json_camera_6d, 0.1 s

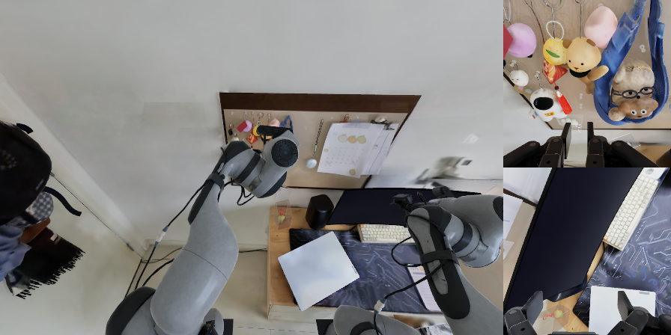R 582 188 787, 0 25 97, 42 88 -23, 90. L 64 -56 828, -5 -7 100, 99 9 5, 22. Camera 1153, -2 -70 -71
{"right": {"position": [0.582, 0.188, 0.787], "rotation": [0.905, -0.411, 0.104, 0.424, 0.875, -0.232], "gripper": 0.090}, "left": {"position": [0.064, -0.056, 0.828], "rotation": [0.090, -0.994, -0.062, 0.995, 0.087, 0.053], "gripper": 0.022}}

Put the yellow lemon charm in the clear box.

{"right": {"position": [0.582, 0.188, 0.787], "rotation": [0.906, -0.411, 0.104, 0.424, 0.875, -0.232], "gripper": 0.090}, "left": {"position": [0.050, -0.121, 0.799], "rotation": [0.134, -0.991, -0.018, 0.991, 0.134, -0.028], "gripper": 0.020}}
